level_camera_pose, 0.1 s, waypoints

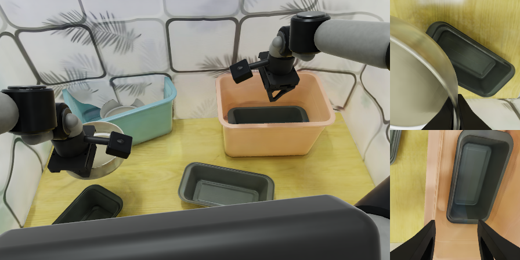R 173 515 562, -2 99 14, -16 -14 98, 38. L -247 526 341, -5 100 -1, 3 -1 -100, 4. Camera 790, -3 76 65, 100 3 0
R543629390498599514484486598038 L438631335495600499503499400004

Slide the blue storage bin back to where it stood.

R543629391498599514484486598040 L439632323499600499507499400000
